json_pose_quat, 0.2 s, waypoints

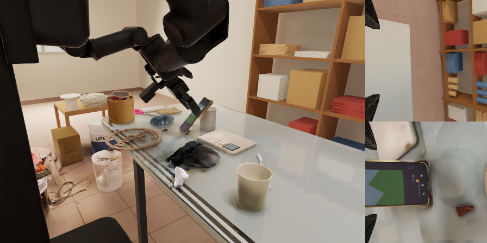R 401 -44 63, 56 -13 -82, 29 96 4, 95. L 583 230 152, 79 -13 -60, -14 -99 3, 95. Camera -172 -722 340, 57 76 -32, 80 -60 1
{"right": {"position": [0.401, -0.044, 0.063], "rotation": [0.300, 0.145, 0.942, -0.025], "gripper": 0.095}, "left": {"position": [0.583, 0.230, 0.152], "rotation": [0.043, 0.893, -0.057, 0.445], "gripper": 0.095}}

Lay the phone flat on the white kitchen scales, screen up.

{"right": {"position": [0.402, -0.044, 0.061], "rotation": [0.299, 0.146, 0.943, -0.023], "gripper": 0.058}}
